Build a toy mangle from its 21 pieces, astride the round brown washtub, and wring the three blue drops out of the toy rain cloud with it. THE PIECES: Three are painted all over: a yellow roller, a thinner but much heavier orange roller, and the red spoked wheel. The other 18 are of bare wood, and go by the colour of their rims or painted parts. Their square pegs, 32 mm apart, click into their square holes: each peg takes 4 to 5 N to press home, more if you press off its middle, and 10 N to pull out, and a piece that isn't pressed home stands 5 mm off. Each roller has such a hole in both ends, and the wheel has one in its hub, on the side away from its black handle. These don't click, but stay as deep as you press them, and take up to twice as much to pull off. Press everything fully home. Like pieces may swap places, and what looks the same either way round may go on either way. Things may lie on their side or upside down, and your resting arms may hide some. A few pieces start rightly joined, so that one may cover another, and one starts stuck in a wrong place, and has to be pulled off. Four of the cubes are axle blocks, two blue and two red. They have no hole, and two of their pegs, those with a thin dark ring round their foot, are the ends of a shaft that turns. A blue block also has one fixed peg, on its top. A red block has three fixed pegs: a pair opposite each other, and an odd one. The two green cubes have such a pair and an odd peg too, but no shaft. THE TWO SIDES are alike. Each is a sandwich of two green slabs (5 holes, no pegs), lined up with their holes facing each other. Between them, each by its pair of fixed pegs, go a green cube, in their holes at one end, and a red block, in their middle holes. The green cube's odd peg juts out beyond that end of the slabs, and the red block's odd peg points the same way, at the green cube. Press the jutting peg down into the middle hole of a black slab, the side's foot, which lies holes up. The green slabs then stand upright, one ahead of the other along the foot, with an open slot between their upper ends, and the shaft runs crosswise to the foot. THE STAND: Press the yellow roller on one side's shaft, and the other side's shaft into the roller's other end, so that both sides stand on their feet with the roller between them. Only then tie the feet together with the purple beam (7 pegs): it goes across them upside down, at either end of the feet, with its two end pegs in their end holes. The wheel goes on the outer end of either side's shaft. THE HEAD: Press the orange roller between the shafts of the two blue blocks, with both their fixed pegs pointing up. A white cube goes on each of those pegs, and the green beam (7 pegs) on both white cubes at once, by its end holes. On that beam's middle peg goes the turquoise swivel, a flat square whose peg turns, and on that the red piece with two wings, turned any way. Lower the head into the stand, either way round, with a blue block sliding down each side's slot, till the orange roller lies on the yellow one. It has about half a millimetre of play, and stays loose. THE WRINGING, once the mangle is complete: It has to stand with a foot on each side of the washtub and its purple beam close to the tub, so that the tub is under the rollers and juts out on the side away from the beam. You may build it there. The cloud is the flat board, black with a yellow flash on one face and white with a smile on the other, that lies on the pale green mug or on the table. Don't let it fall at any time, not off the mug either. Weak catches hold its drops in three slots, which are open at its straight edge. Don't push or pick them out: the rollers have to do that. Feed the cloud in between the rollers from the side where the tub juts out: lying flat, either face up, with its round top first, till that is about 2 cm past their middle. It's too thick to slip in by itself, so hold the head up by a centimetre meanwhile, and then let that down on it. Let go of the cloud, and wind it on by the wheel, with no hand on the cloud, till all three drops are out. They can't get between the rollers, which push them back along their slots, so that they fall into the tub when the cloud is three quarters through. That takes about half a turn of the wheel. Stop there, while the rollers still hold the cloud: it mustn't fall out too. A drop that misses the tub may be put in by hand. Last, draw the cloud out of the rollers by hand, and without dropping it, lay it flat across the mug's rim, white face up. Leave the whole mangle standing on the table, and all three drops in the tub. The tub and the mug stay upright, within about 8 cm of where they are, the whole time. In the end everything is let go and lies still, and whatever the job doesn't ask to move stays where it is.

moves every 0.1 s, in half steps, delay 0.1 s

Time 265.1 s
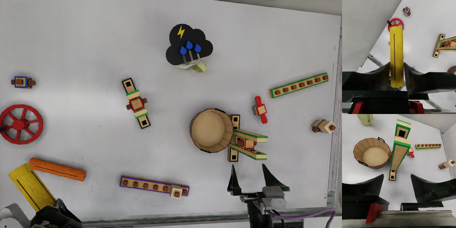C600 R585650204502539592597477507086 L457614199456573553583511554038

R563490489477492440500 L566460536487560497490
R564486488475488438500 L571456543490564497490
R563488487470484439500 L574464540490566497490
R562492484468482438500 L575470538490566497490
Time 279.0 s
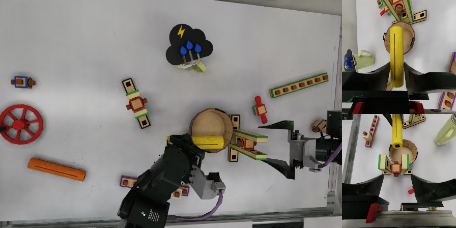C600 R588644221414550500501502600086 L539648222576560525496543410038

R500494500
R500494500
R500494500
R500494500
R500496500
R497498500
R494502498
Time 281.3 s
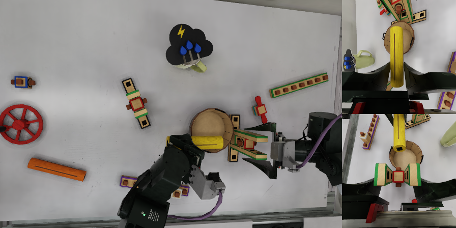C600 R580651219413549500501502600086 L538648222576560525496542409038

R501500506
R502502504
R505500504
R505500504
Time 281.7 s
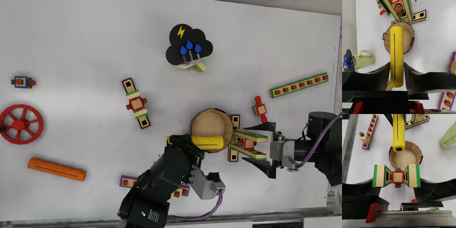C600 R580651219413549500501501600086 L538648222576560525496542409038

R505500504
R505500504
R505500504
R505500504
R505500504
R505500504
R505500504
R503500503
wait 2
R503502503
R502504501
R502504501500500497465
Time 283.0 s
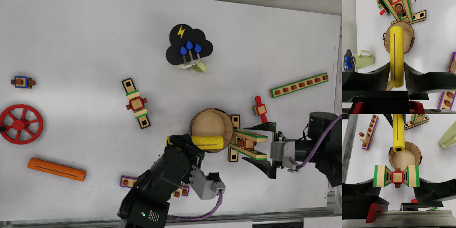C600 R580650219413549501501500600086 L538648222576560525496542409038

R502504501500500497465
R503504503500502497475
R504504501500502497489
R504504501500502497489
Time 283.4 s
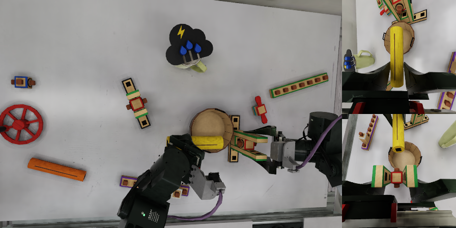C600 R580650220413549501501500600063 L538648222576560525496542409038

R503504500500502497489
R502504501
R502504501
R503504503
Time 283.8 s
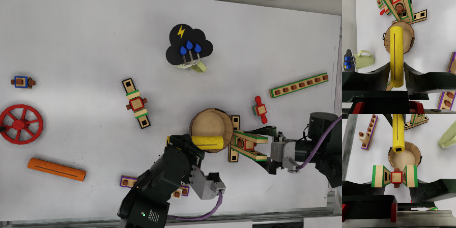C600 R580650220413549501501500600063 L538648222576560525496542409038

R503504503
R503504503
R503504503
R502504501
R502504501
R502504501
R503504500
R502504501
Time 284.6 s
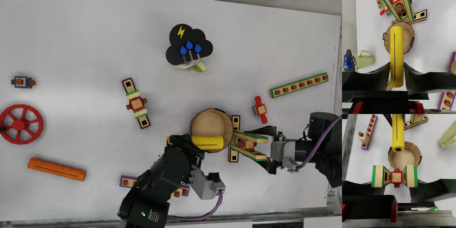C600 R580650220413549502502500600063 L538648222576560525496542409038

R503504500
R503502500
R502500501498500499490 L503502500503500500490
R500498500497500500490 L506502499506500499490
R505508497494502495490 L513506500511502499490
R511520493492502491490 L520502504517500498490
R511520493491502492490 L525500510525500497490
R511520493491502492490 L529496516530498498490
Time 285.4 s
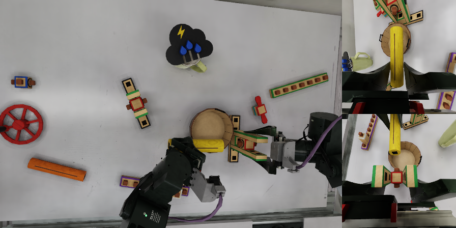C600 R580650220413549502502500600063 L540651219577560523494543410038

R508520494491502492490 L529494521533496498490
R506520492491502492490 L530492527534494497490
R508520494491502492490 L520490529528494497490
R508520494491502492490 L518490528524492499490
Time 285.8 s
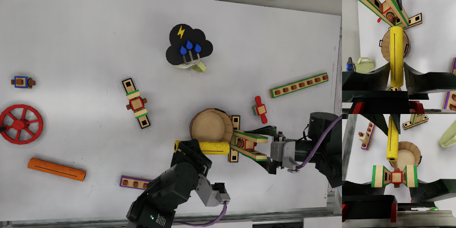C600 R580650220413549502502500600063 L545652217578557527492551415038

R508520494491502492490 L517490530521492499490
R508520494491502492490 L518496525518494500490
R509520495491502492490 L514502524516494500490
R509520495491502492490 L516508521512494502490
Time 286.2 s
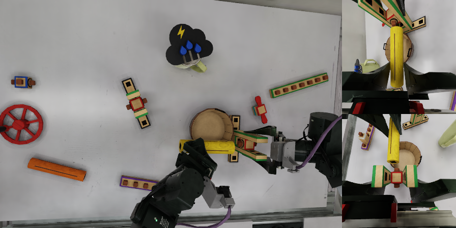C600 R580650220413549502502500600063 L548650218579553531493558419038

R508520494492502491490 L515512520509492502490
R507518495494502492490 L510512519506492502490
R508518496494502492490 L506508521506492502490
R509520495492502491490 L504504524506492502490
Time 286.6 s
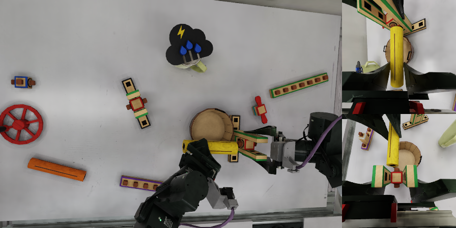C600 R580650220413549502502500600063 L551650218579553532492559420038

R509520495491502492490 L504504524506492502490
R509520495492502491490 L504504524504492501490
R509518495494502492490 L504502524504494501490
R508518496494502492490 L504500524506494499490
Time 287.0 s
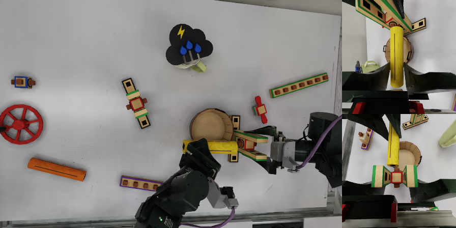C600 R580650220413549502502500600063 L551651218578554532493559420038

R509518495494502492490 L504500524507494501490
R509520495494502492490 L505500522507494501490
R509518495494502492490 L505500522507494501490
R508520494492502491490 L504500524507494501490
R508520494491502492490 L504500524506494499490
R508520494491502492490 L502500523506494499490
R509520495492502491490 L504500524506494499490
R509520495492502491490 L505500522507494501490
R509520495494502492490 L506500521507494501490
R509518495494502492490 L505500522507494501490
R509518495494502492490 L502500523506494499490
R508520494492502491490 L502500523506494499490
R508518494492502491490 L502500523506494499490
R509518495492502491490 L504500521506496499490
R509520495492502491490 L504500521506496499490
R509518495494502492490 L505500519506496499490
R508518496494502492490 L506500518506496499490
R508518496494502492490 L508500519506496499490
R509518495494502492490 L505500519506496499490
R509518495494502492490 L505500519506496499490
R509518495492502491490 L504500521506496499490
R508520494492502491490 L505500519506496499490
R508520494492502491490 L505500519506496499490
R509518495494502492490 L506500518506496499490
R509518495494502492490 L505500519506496499490
R509520495492502491490 L505500519506496499490
R509520495492502491490 L505500519506496499490
R509520495492502491490 L505500519506496499490
R509518495494502492490 L505500519506496499490
R508518496494502492490 L505500519504496501490
R508518496494502492490 L504498517506496499490
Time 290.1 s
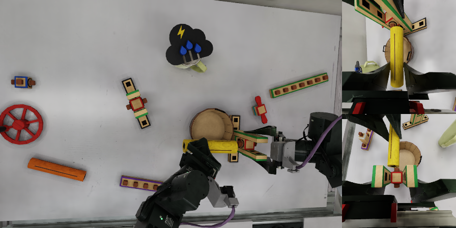C600 R580650220413549502502500600063 L551652218578553533493559420038

R508518496494502492490 L504496517506496499490
R508518496494502492490 L503496518506496499490
R508518496494502492490 L503496518504496501490
R508518496494502492490 L502496517504496501490
R508516496492502494490 L504496517504496501490
R508516496492502494490 L503496518504496501490
R508516496494502495490 L502496517504496501490
R507516495494502495490 L502496517504494501490
R507516495494502495490 L503496518504496501490
R504516495494500495490 L503496518504496501490
R507516495494500495490 L500496518504494501490
R507516495494500495490 L503496518504496501490
R507516495494502495490 L503496518504496501490
R504516495494500495490 L502496517504496501490
R504516495494500495490 L500496518506494499490
R507516495494500495490 L498496522504492498490
R507516495494502495490 L498496522504492495490
R507516495494502495490 L498498519504492493490
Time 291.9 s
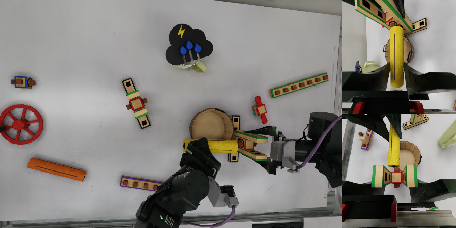C600 R580650220413549502502500600063 L551651219578553533494559420038

R504516495494500495490 L503500515504492495490
R504516495494500495490 L505504509503494497490
R505516494494500495490 L504506508
R507516495494502495490 L502508510
